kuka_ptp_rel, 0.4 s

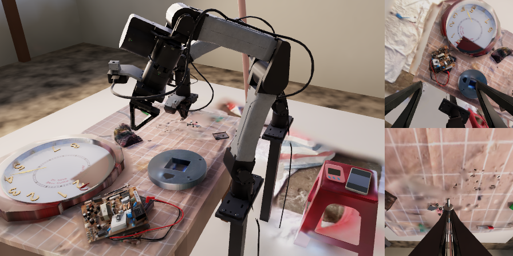R joints 27 118 93 -66 0 -62, 343 -54 56, -1 -1 -100, 100 -1 -1, 8. L joints 41 77 97 -84 6 11, 222 394 296, 41 20 -89, 47 -88 2, 98. Camera -200 939 644, 39 -77 -50, -89 -45 -1

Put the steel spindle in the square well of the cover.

R: PTP_REL {A1 7.62, A2 1.25, A3 2.05, A4 0.07, A5 -0.88, A6 18.32}
R: GRIP(1.3)
